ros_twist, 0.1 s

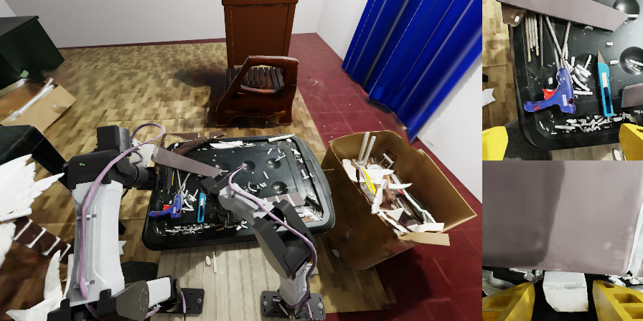R 239 26 5, -2 -1 -100, 26 -97 1, 43. L 276 243 253, 49 0 -87, 2 -100 1, 79. Camera -58 -45 754, 64 3 -77, 3 -100 -2

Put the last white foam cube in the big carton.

right_twist: {linear: {x: 0.001, y: -0.002, z: -0.003}, angular: {x: 0.00, y: 0.00, z: 0.00}}
right_gripper: {position: 0.043}
left_twist: {linear: {x: 0.000, y: 0.000, z: 0.000}, angular: {x: 0.00, y: 0.00, z: 0.00}}
left_gripper: {position: 0.080}
